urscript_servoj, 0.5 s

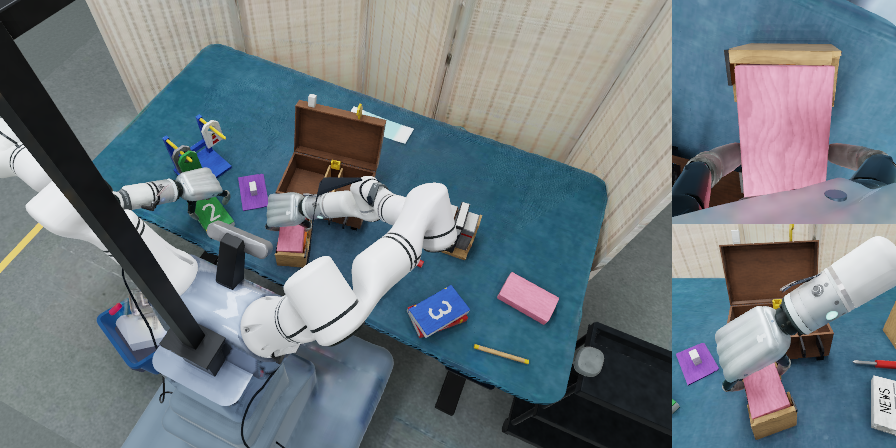R joints 67 -91 26 -74 -8 -27 -141, 312 31 76, 15 -8 -99, -34 93 -12, 63, tips -4 84 135, -14 137 153, -15 87 76, -34 78 72, -51 80 66. L joints -14 -73 -9 -105 77 43 52, 285 270 47, -8 -15 -99, 88 -47 0, 74, tips 5 77 139, 18 142 151, 21 87 84, 37 78 73, 54 80 67. Camera -237 -341 1155, 48 22 -85, 42 -91 1
servoj([1.1673, -1.5816, 0.4509, -1.2984, -0.1388, -0.4723, -2.4538]) # right
rq_move(100) # right
set_thumb([-0.004, 0.084, 0.135]) # right
set_index([-0.014, 0.137, 0.153]) # right
set_middle([-0.015, 0.087, 0.076]) # right
set_ring([-0.034, 0.078, 0.072]) # right
set_little([-0.051, 0.080, 0.066]) # right
servoj([-0.2453, -1.2654, -0.1593, -1.8263, 1.3485, 0.7517, 0.9025]) # left
rq_move(73) # left
set_thumb([0.005, 0.077, 0.139]) # left
set_index([0.018, 0.142, 0.151]) # left
set_middle([0.021, 0.087, 0.084]) # left
set_ring([0.037, 0.078, 0.073]) # left
set_little([0.054, 0.080, 0.067]) # left

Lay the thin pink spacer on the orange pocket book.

servoj([1.1628, -1.7091, 0.4783, -0.9455, -0.0923, -0.8107, -2.4451]) # right
rq_move(216) # right
set_thumb([-0.004, 0.083, 0.135]) # right
set_index([-0.014, 0.136, 0.153]) # right
set_ring([-0.034, 0.079, 0.072]) # right
rq_move(57) # left
